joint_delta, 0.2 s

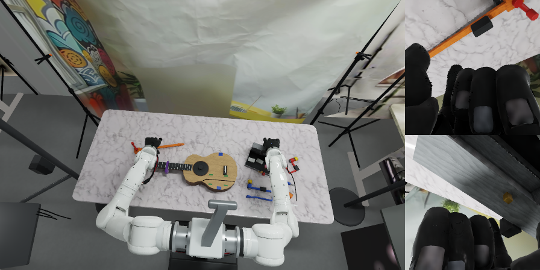R joints -70 -59 79 -80 -78 -4 34, 589 -360 134, 20 29 -94, -94 34 -10, 65, tips -7 -112 216, 12 -187 210, 12 -122 113, 25 -126 115, 25 -115 98. L joints 76 -41 -69 -98 61 6 -39, 521 339 156, 1 -18 -98, 95 31 -5, 37, tips -20 144 193, -8 182 197, -9 130 109, -4 126 98, 9 126 85. Camera -80 13 1416, 50 3 -87, 7 -100 0

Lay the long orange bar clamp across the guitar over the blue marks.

R578488487584518457537503t501499500i500500500 L452482545567556472509499
